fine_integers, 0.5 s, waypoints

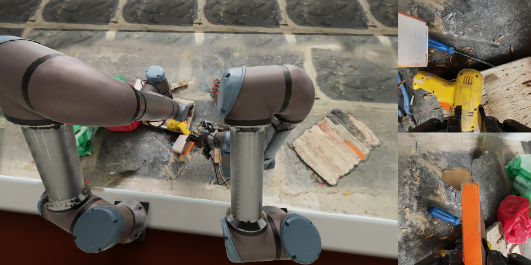R 382 67 186, 20 69 -70, 36 61 70, 27. L 548 182 204, -3 -5 -100, 48 87 -6, 24. Camera 91 -6 1067, 36 2 -93, 4 -100 -1
38228,6687,18572,6484,27820,11987,2666,54806,18223,20388,-7798,-30241,922,2393

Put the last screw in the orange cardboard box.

38246,6737,18535,6459,27829,11999,1,67665,17952,8820,-7651,-30197,1335,2442
